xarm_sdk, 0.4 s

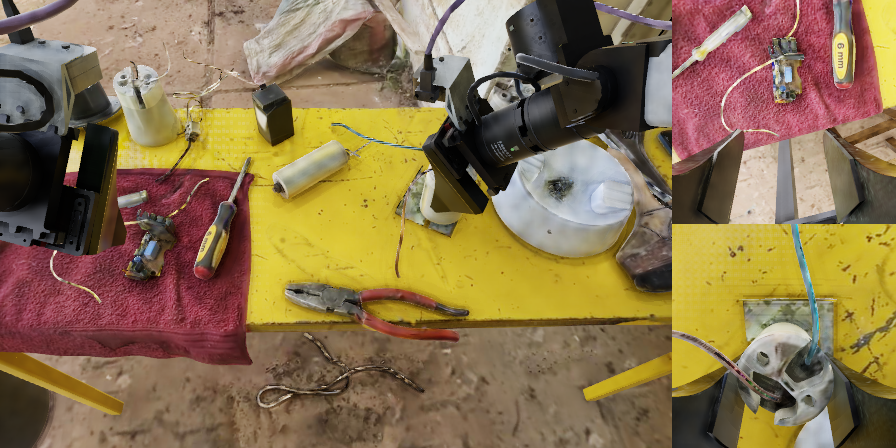R 366 -150 48, 31 53 -79, 84 -54 -2, 57. L 268 235 133, 52 -17 -83, -30 -95 1, 66. Camera 37 17 479, 54 -5 -84, -5 -100 3
right.set_servo_cartesian([366.3, -150.2, 48.2, -178.2, -37.7, 56.2])
right.set_gripper_position(554)
left.set_servo_cartesian([268.3, 234.8, 132.6, 179.5, -33.5, -17.2])
left.set_gripper_position(645)

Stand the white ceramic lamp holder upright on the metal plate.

right.set_servo_cartesian([372.4, -147.4, 56.4, -179.7, -39.8, 57.5])
right.set_gripper_position(151)
left.set_servo_cartesian([270.3, 234.8, 136.4, 179.8, -34.3, -17.2])
left.set_gripper_position(641)
